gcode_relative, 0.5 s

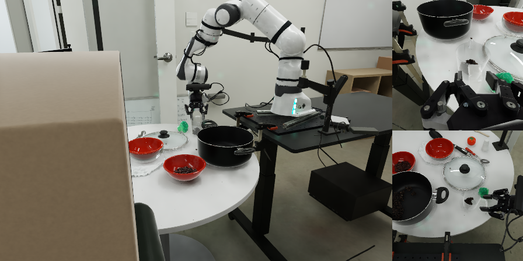R 360 -271 73, 27 81 -53, 95 -31 0, 54. Camera 932 1039 552, -37 -86 -36, -92 39 0

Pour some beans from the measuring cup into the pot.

G91 G1 X-2.5 Y-6.8 Z4.4 A0.0 B0.0 C0.0 S57.3
